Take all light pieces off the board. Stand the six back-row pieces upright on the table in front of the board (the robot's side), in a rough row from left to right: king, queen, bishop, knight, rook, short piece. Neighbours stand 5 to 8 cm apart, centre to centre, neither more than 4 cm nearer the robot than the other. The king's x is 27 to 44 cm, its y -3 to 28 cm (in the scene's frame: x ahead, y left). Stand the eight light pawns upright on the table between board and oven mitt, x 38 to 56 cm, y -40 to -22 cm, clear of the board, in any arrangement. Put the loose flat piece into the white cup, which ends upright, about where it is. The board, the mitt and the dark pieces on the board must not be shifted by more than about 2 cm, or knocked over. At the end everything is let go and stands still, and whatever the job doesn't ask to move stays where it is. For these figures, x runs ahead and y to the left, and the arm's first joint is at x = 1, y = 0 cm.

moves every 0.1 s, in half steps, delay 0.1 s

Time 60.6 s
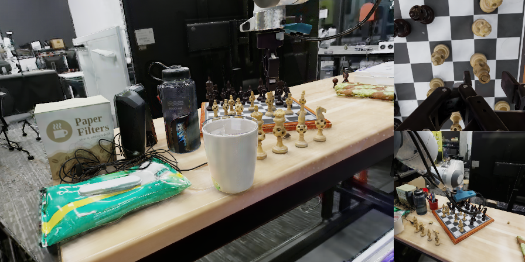C519 R554542452502600501491501400042e609432355

R487490502496496505500
R490492500498496504500
R494496499
hold
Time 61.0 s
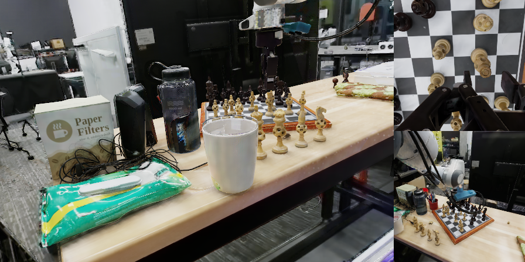C519 R553541453500600501493501400042e609432356

hold
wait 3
R503498498
hold
hold
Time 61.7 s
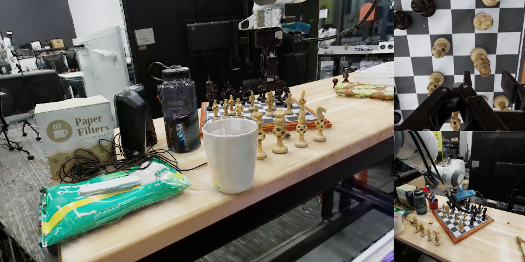C519 R552541453500600500493500400042e609432356

hold
hold
R502518499
R503536498
R503550498
